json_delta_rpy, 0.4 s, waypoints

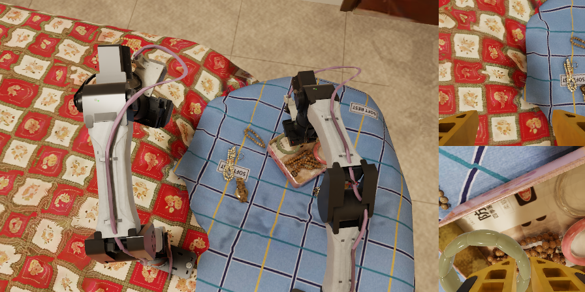R 413 -39 79, -1 -2 -100, 50 -86 1, 10. L 271 311 322, 48 -2 -88, -2 -100 1, 58. Camera -68 33 1070, 37 13 -92, 32 -95 0

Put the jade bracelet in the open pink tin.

{"right": {"position": {"x": 1.0, "y": 2.2, "z": -30.8}, "rotation": {"roll": 0.4, "pitch": -0.1, "yaw": 0.0}, "grip": 0.07}, "left": {"position": {"x": 0.2, "y": 0.1, "z": 0.0}, "rotation": {"roll": 0.1, "pitch": 0.0, "yaw": 0.0}, "grip": 0.61}}
